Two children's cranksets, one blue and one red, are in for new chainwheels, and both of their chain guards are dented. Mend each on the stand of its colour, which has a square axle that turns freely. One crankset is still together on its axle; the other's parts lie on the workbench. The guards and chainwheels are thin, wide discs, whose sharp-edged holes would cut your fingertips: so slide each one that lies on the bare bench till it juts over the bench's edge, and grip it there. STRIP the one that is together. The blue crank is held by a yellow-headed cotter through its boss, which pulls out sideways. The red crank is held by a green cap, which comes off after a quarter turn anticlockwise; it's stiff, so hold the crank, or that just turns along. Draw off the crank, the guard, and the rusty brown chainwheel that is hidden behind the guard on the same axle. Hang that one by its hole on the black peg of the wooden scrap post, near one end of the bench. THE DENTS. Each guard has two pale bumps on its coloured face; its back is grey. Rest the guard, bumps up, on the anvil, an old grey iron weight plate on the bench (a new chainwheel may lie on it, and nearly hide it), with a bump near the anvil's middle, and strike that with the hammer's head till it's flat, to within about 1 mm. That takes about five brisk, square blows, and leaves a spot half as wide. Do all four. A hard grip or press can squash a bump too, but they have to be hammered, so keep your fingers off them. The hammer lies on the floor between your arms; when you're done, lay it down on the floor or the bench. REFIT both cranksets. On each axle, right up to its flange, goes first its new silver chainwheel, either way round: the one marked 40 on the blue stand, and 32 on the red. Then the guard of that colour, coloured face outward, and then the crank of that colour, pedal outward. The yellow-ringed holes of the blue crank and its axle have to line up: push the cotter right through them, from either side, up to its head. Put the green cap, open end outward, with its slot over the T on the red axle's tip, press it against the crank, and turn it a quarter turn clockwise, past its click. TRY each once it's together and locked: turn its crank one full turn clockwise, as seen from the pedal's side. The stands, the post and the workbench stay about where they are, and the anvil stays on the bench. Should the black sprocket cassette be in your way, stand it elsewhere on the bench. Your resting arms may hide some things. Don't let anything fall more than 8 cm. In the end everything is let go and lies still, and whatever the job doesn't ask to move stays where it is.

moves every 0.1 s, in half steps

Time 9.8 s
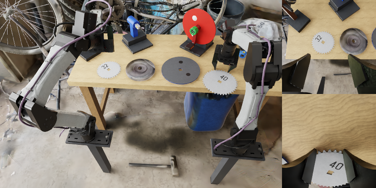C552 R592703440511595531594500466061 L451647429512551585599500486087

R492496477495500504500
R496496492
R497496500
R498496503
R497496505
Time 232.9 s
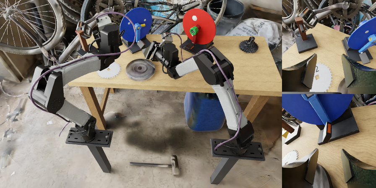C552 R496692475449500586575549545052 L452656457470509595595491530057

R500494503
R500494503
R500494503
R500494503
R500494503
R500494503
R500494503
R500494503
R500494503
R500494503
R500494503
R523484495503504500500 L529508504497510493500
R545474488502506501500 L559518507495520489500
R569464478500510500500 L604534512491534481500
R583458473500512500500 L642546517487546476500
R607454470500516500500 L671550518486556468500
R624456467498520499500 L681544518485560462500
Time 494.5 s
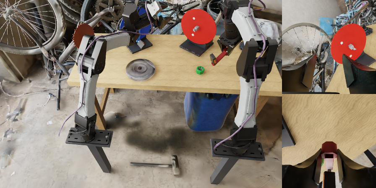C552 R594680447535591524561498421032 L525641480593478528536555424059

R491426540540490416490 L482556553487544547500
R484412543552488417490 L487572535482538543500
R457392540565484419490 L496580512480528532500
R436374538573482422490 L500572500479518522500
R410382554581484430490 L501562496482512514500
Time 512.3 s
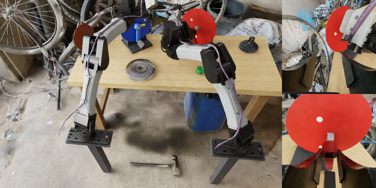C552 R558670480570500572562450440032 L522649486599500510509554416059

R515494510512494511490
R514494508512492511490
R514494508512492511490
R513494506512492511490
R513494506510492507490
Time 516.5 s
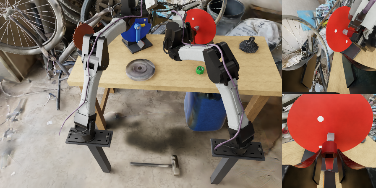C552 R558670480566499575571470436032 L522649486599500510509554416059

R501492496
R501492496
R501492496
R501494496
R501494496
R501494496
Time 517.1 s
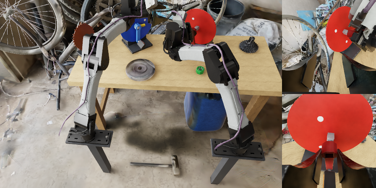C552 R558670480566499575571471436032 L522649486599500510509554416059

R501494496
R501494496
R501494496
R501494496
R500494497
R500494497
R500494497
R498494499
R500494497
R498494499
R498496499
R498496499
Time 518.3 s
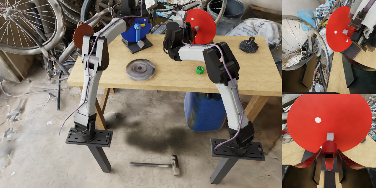C552 R558670480567499575571471436032 L522649486599500510509554416059

R500496500
hold
hold
hold
hold
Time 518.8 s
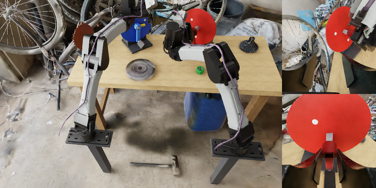C552 R558670480567499574571471436032 L522649486599500510509554416059

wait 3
R502498504
R505498506
R507498507
R507498510
R511498513
R514498515502500501490
R517498517503502502490
R521498522505502503490
R525498527507504507490
R529498532509506509490
R528498530509506509490
R526498528510504507490
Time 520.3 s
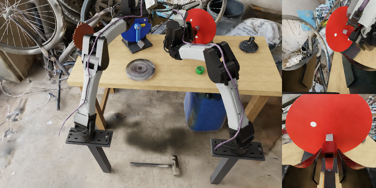C552 R559670480567500574571471436032 L522649486599500510509554416059

R523498526510504507490
R522498525510504507490
R520498524510504507490
R520498524510504507490
R518498520509504504490
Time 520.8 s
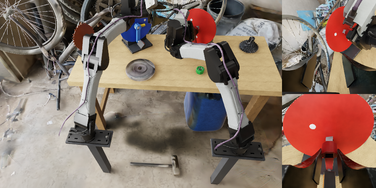C552 R561670482568500573570472434032 L522649486599500510509554416059

R511498513508502503490
R505496506507500505490
R497496500
R494496498
R494498498
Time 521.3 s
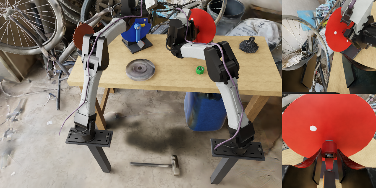C552 R562670484569499573570475433032 L522649486599500510509554416059

R494498498
R494498498
R497498500503500502490
R499498502507500505490
R502498504509500509490
R503498507512500511490
R504500508514500512490
R504500508512500511490
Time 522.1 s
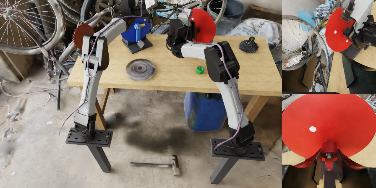C552 R563670484569499572571481432032 L522649486599500510509554416059

R504500508512500511490
R507500507512500511490
R507500510512498511490
R507500510510498510490
R509500511510498510490
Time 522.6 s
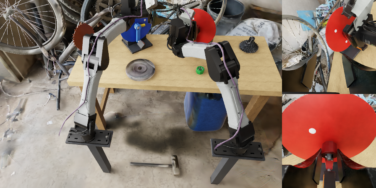C552 R564670485570499572571490431032 L522649486599500510509554416059

R509500511510498510490
R509500511510498510490
R511500513510498510490
R509500511507498507490
R509500511505498503490
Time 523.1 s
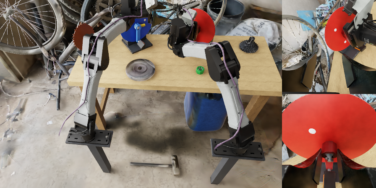C552 R564670486570499571571497430032 L522649486599500510509554416059

R509500511
R510500510
R507500510
R507500510
R507500510
R507500510
R506500509
R504502508
R499502504
R494500501502496501490
R494500501502496501527
R497500500502496501527
R497502500502496501525
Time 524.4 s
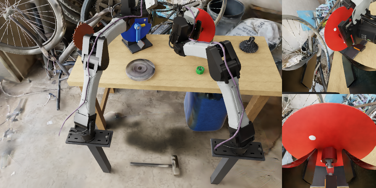C552 R565667487570496571571503430056 L522649486599500510509554416059

R487522494491496496500
R487524494489496495500
R487524494489496495500
R487524494489496495500
R470526476489496495500
R451526458489496495500
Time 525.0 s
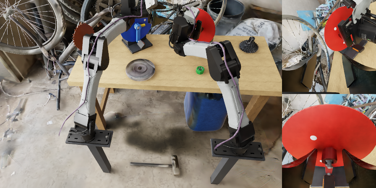C552 R565666487570496571571505430058 L522649486599500510509554416059

R439528444486496495500
R432536433483496493500
R437542436478498489500
R455548446476500488500
R474552457473502486500
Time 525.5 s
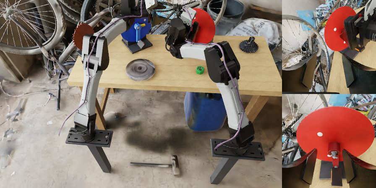C552 R559663483568494573573513433058 L522649486599500510509554416059

R482556460470502484500
R482554463470502484500
R482552463470502484500
R481546467472502485500
R485540477474500484500
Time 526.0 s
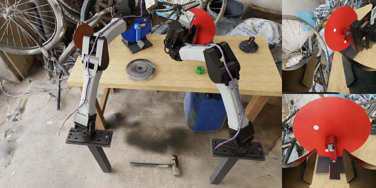C552 R557667480569496572572508431058 L522649486599500510509554416059

R492530487479500488500
R502522494484500491500
R504512498489500495500
R503506500
hold
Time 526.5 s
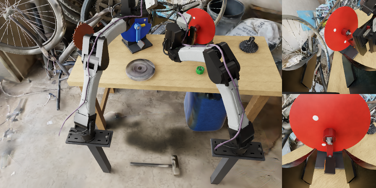C552 R557670478569499573573497431058 L522649486599500510509554416059

hold
hold
R500498503
hold
hold
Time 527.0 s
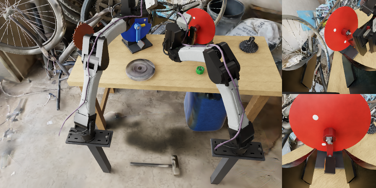C552 R557670478569499573573498431058 L522649486599500510509554416059

hold
R484502484498498513512 L510512490486496495496
R468506462492496526512 L519524479473492493500
R476514444480498545508 L525544468452486488500
R482518431474498560500 L534542458441480483500
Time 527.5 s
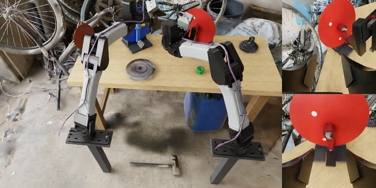C552 R554669475567509573573505432070 L524658484599502515513538409056

R504536425464504572500 L539534452432476474500
R522558413449508582500 L538528456430472470500
R532568400439512589500 L534526463425470467500
R543568391433520595500 L530528468424468466500
R547566389429526594500 L529532466422468465500
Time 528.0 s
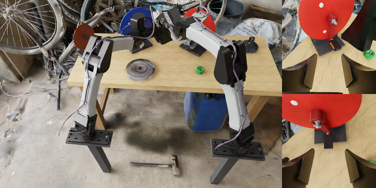C552 R557672466555552566565523428070 L531673475595504530530489405056

R539560390430524588500 L529532466422468465500
R520550396434520583500 L531528466423468463500
R507542404437518583500 L533526467422466462500
R498530413442518582500 L534526470422466462500
R497522417444518583500 L534530473422468462500
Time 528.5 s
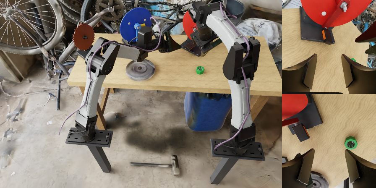C552 R565680451526591533539521410070 L538684467589510545541441431056

R492522421445516581500 L533526484431470463500
R488520423447516582500 L532528496437474465500
R482524431451512576500 L530530506454480472500
R477528439454510568500 L531538512465486480500
R471528455466504552500 L533534519478490487500
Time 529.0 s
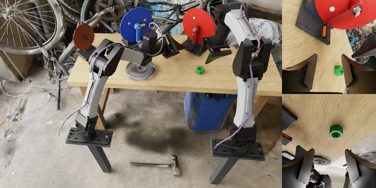C552 R568685441487599507519509402070 L542687467584513553539417459056

R470526466475500539500 L539518521488494489500
R473534476482496526500 L533508516494496491500
R479536485487494518500 L523512509496498495500
R486526495494494513500 L513522502
R490516500499494509500 L512526501
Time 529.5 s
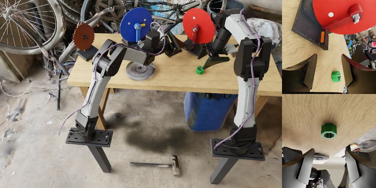C552 R565690438477597498517502401070 L545686469583510555536415461056

R493508500499494509500 L512528501
R494508498497496508500 L512528501
R493506495497496508500 L510522500
R493506495497496508500 L508510499
R496506495497496505500 L506492499
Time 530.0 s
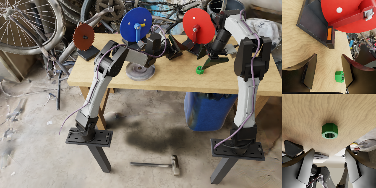C552 R564691438475597498518503402070 L546691469583513555537414464056

R498504499 L503486502
L500488503
L499492502
R500504500 L500494500
R500504500 L500496500
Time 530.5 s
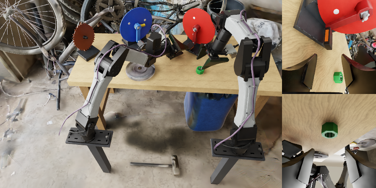C552 R564691438474596498519503402070 L547689469583511555536414463056

R500504500
R500504500
R500504500
hold
R501504498
R501504498
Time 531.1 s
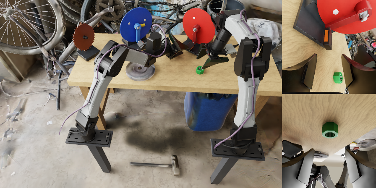C552 R564691438474596498519503402070 L547689469583511555536414463056

R501504498
hold
hold
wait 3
R499510504503500500500 L507502505
R499520509507500500500 L515502510
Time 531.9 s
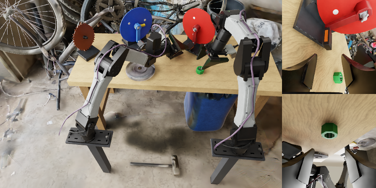C552 R564691438474596497519502402070 L547688470583510555536414462056

R499532509 L523504516
R496540509504500501500 L529512518
R495536511507500500500 L528526515494500505500
R495534514509500501500 L527536514493500507500
R494536505504500501500 L525540513491500509500
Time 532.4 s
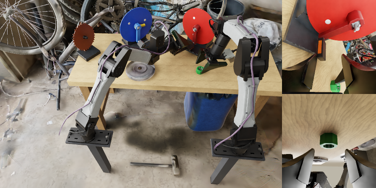C552 R564699437474596495519501402070 L552685473583505555533415459056

R494532501 L525540513490500510500
R493520503 L517540507489500509500
R493512503 L509538501489500509500
R494500508507498500500 L503538500489500509500
R494500505507498500500 L501538498489500509500
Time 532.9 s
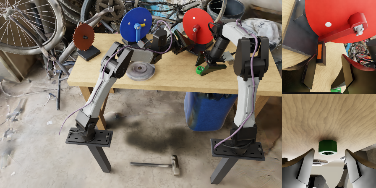C552 R564702437474596495519500402070 L555686475583506555533415459056

R495498504 L501536498490500510500
R495500504 L501536498491500509500
R498498503 L501532498493500507500
R499496502 L501524498494500505500
R499492502 L501512498
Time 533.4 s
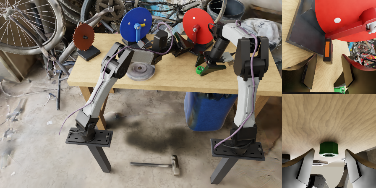C552 R564703437474596496519501402070 L555691475583511555536415463056

R497492500
R498490499 L500494500
R498490499 L500494500
R498490499 L500494500
R498494499 L500494500
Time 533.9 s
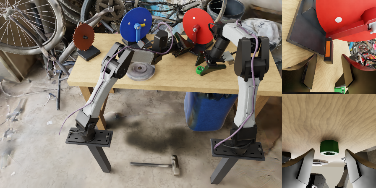C552 R564702438474596498519503402070 L555691475583512555537415463056

L500494500
L500494500
L500494500
L500494500
L500496500
L500496500
L500494500
L500496500
L500496500
L500496500
L500496500
R500500500497500500460 L500496500501500498460
R500500500497502500460 L500496500501500498460
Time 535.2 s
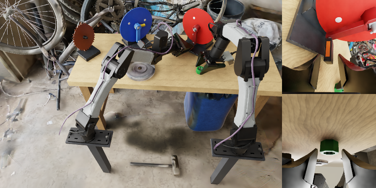C552 R564702438474596498519503402046 L555691475583512555537415463029

R500500500498502499460 L500496500501500498460
R500500500498500499464 L500496500501500498482
R500500500498500499464 L500496500501500498486
R500500500498500499464 L500496500501500498486
L500496500501500498486
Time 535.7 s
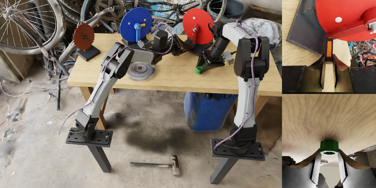C552 R564701437474596497519503402038 L555691475583512555537414463015

hold
R502504501
R502506501
R503506500
R503506500
R503506500
R501488498 L481494521
R501472498 L461492538
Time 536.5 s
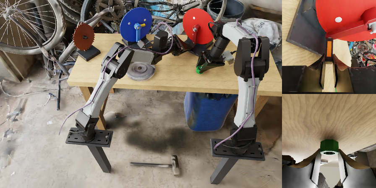C552 R564700438474596498519503402038 L555691475583512555537414463015

R501460498 L446482552
R501460496 L436474563
R501476491 L433458568
R501492491494500501490 L437446561
R501502491 L451440549
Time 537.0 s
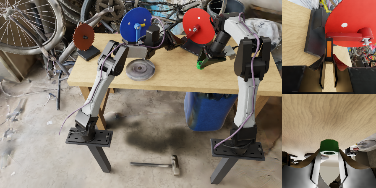C552 R564694438474596499519504402038 L545687484584510554534414463015

R502504494 L458436539
R502506497 L470446528
R501506498 L478454521502496504490
R501506498 L481460516502494504490
R501506498 L484462516503494502490
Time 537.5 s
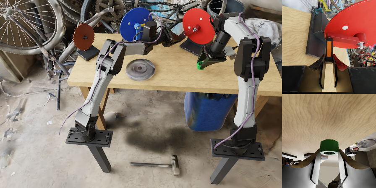C552 R564694438474596498519503402038 L543684486585512552534413464015

R501504498 L484462516505494503490
R501506498 L484462516505494503490
R501504498 L484462516506492502490
R501504498 L483462517504492501490
L483462517504492501490
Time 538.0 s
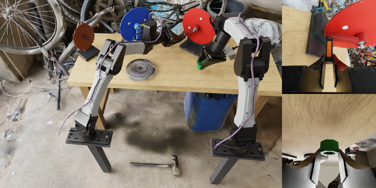C552 R564694438474596498519503402038 L543684486585513551535413464015

L483462517504492501490
L481464513506492499490
L480468508506492499490
L481470506506492499490
L485474504504494501490
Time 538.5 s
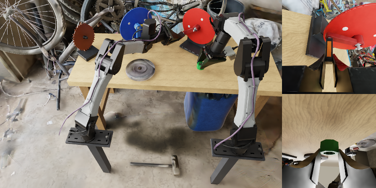C552 R564694438474596498519503402038 L542682487584512553535414464015

L487480501504496501490
L490484500
L490484500
L491484499
L491486499
